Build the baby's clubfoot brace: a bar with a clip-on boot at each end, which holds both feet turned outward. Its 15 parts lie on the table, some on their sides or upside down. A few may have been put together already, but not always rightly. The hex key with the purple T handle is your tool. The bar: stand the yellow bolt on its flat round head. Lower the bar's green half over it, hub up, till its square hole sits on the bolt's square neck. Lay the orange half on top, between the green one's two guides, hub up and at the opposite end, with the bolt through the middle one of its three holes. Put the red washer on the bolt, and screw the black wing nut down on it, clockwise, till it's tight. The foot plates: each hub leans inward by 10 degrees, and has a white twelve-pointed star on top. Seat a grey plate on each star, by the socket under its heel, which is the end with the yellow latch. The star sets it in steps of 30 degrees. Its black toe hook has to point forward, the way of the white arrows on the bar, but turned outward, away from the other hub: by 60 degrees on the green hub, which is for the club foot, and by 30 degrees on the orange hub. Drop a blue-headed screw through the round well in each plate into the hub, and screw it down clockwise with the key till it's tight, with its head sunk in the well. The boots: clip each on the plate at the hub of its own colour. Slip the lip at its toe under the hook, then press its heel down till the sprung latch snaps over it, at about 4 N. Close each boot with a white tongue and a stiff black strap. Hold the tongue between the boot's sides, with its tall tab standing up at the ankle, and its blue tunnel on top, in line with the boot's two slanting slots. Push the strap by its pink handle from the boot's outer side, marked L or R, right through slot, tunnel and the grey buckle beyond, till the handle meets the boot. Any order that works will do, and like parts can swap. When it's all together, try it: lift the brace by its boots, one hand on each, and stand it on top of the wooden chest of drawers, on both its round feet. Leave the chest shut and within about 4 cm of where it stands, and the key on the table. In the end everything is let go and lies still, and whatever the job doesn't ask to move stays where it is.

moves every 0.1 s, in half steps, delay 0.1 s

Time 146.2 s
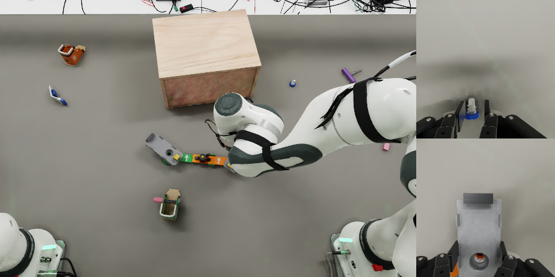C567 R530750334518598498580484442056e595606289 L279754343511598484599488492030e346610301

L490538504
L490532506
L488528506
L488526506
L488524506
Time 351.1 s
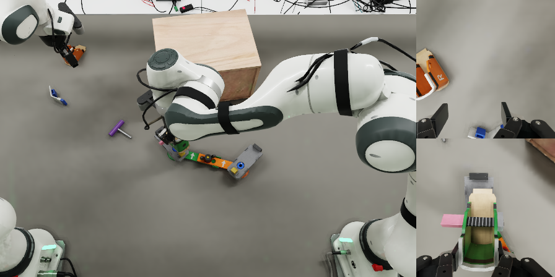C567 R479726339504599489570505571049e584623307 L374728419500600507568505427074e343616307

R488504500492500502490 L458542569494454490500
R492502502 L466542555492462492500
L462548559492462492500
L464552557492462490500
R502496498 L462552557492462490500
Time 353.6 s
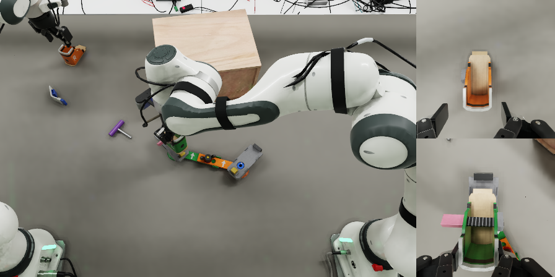C567 R477726339503599486570508571049e583624308 L360735441503600506595499468074e343633322

L500492498
L500490496
L500492494
L498494492
L498494492
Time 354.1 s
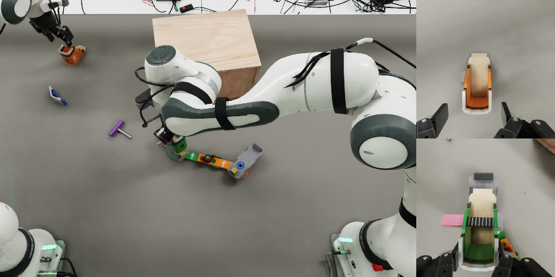C567 R477726339503599486570508571049e583624308 L360735441503600506595499468074e343634322

L496496492
L498496492
L498498492
L498500492
L498502494
L496502496
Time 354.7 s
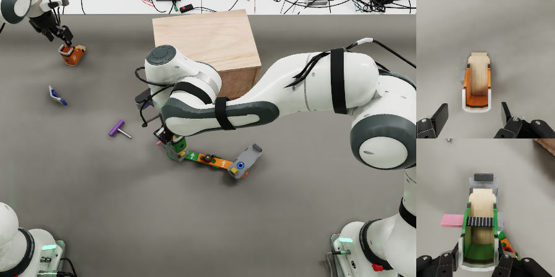C567 R477726339503599486570508571049e583624308 L360734441502600506595500468074e343634322

L496502498
hold
hold
hold
hold
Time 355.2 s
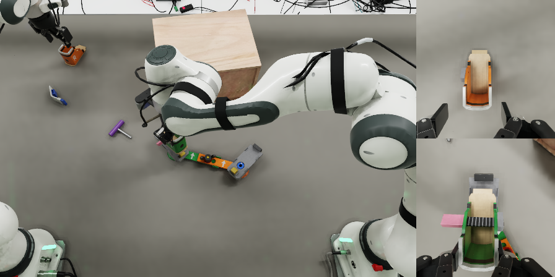C567 R477726339503599486570508571049e583624308 L359734440502600506595500468074e343633321

L502500504
L502500504
L502500502
L502500502
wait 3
R500506502
R500512504
R498514504500498502490
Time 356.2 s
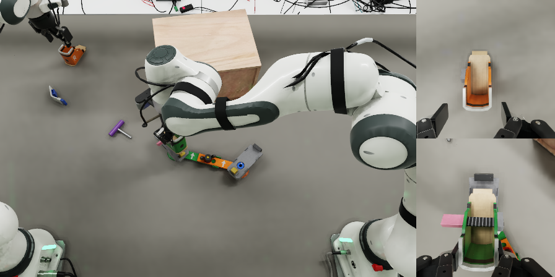C567 R477726339503599486570508571049e583624308 L360734440502600506595500468074e343633321

R498516506
R496514506
R494512506
R492512506
R490512506
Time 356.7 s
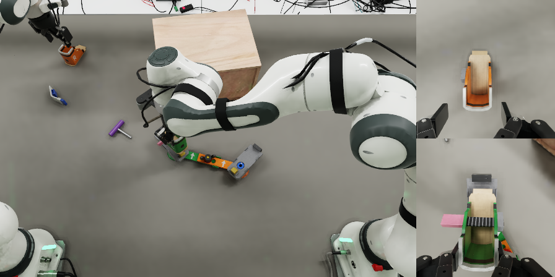C567 R477728340503599487570508571049e583625308 L360734440502600506595500468074e343633321

R488512508
R488514508
R486512510
R484512509
R484510511
R482508511
R480508513
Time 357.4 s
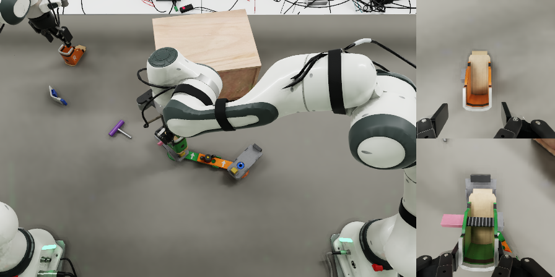C567 R477729340503599487570508571049e583625308 L360734440502600506595500468074e343633321

R480508513500498502490
R480508513
R482508513
R482508513502496502490
R482508513
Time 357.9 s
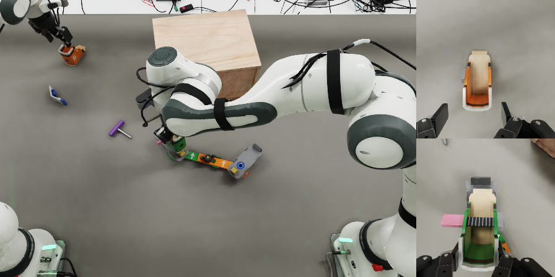C567 R476729341502599487570508571049e582625308 L360734440503600506595500468074e343633321

R482508513
R484508513
R486508513
R486508513
R486508511
R488508512
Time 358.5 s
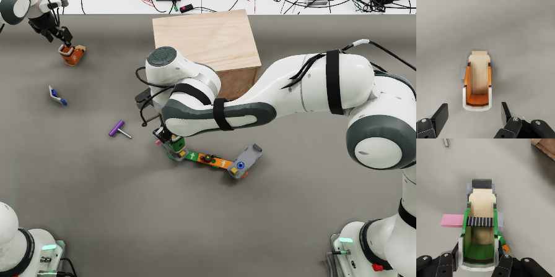C567 R475729341501599487570509571049e582626309 L360734440503600506595500468074e343633321

R494508510
R498504506
hold
hold
hold
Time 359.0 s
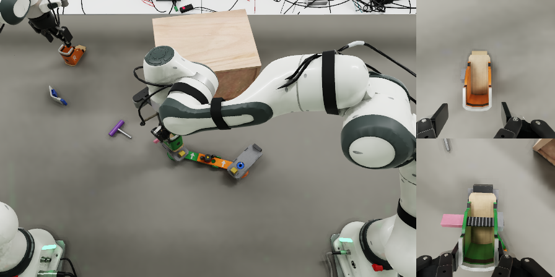C567 R474730342501599488569508572049e581628309 L360734440503600506595500468074e343633321

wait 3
R504502498500502502490
R504502498502502504490
R504504498504502506490
R504506496504502506490
R506506494506502508490
R510506492508504508490
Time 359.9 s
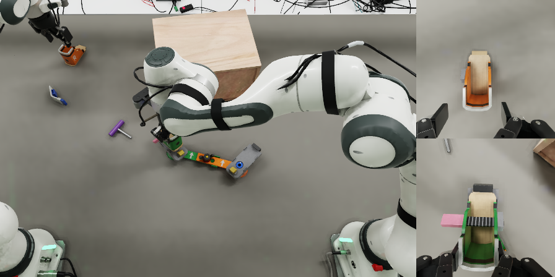C567 R473730343500599489569508572049e581627309 L360734440503600506595500468074e343633321

R512506490508504508490
R514504490508504508490
R516504489508504506490
R516502491508504506490
R516502489508506506490
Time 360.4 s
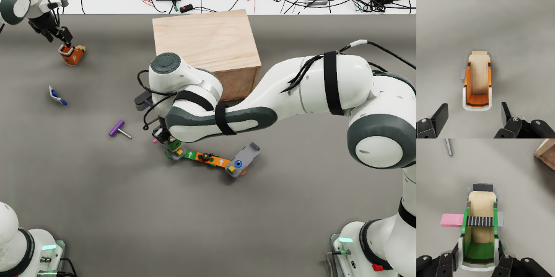C567 R473732342496600493568508573049e583625309 L360734440503600506595500468074e343633321

R516502491508506508490
R516502491508506508490
R516502491508506508490
R516500491506506506490
R516498493504506504490
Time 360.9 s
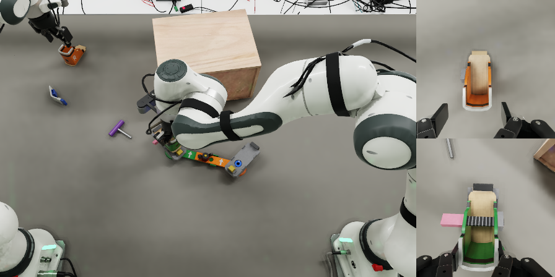C567 R473733342492600496568508573049e585623308 L360734440503600506595500468074e343633321

R516496493
R516494495
R516494495
R516494495
R514494496
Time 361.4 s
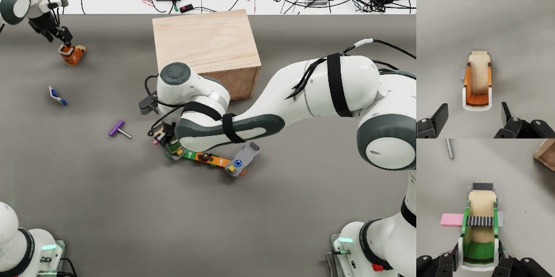C567 R474733341490599497569509572049e586621307 L360734440503600506595500468074e343633321

R510492498
R506494498
R500496500
R496496500
R496498500
